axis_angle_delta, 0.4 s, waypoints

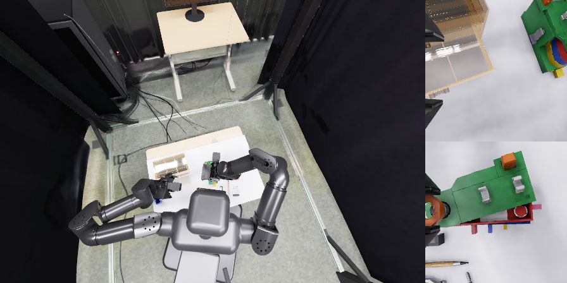R 280 -20 143, -1 -1 -100, 0 -100 1, 35. L 223 237 128, 23 -35 -91, -97 0 -24, 70. Camera 66 -6 1294, 38 2 -92, 8 -100 2

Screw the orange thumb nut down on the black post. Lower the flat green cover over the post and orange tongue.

right position: 0.1 0.1 0.1; rotation: 0.40 -0.79 0.46 0.4; gripper: 0.0
left position: -8.9 9.3 -2.8; rotation: -0.53 0.20 0.82 27.4; gripper: 7.1
